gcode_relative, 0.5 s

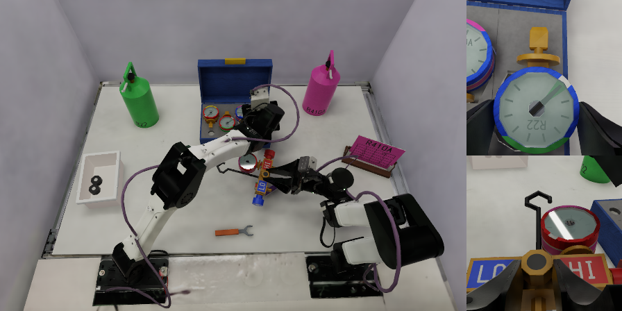R 235 -99 162, 27 96 9, 94 -28 17, 22. L 489 -98 107, 90 -8 -42, 0 -98 17, 58. Camera -173 20 939, 52 -1 -85, -2 -100 0

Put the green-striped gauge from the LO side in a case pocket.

T1 G91 G1 X0.0 Y0.0 Z0.0 A0.0 B0.0 C0.0 S0.0
T2 G91 G1 X-6.4 Y6.7 Z-11.2 A2.1 B2.2 C-0.2 S16.5
